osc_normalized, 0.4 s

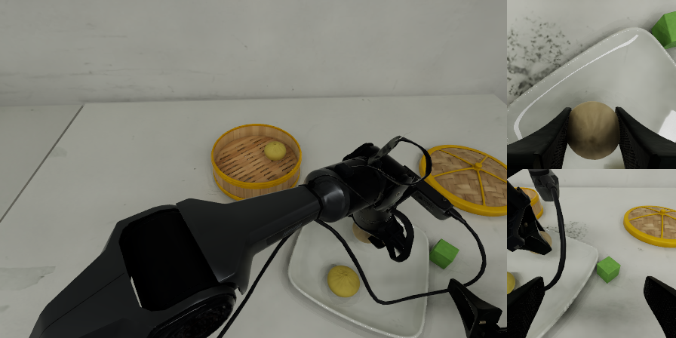R 168 -286 113, 91 8 -41, 7 -100 -3, 100. L 300 -170 61, 23 -30 -92, -87 -48 -6, 42. Camera 23 47 513, 69 0 -72, -2 -100 -2

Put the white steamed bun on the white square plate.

[0.000, 0.000, 0.000, 0.000, 0.000, 0.000, -1.00, -0.017, -0.021, -0.070, 0.000, 0.000, 0.000, 0.28]
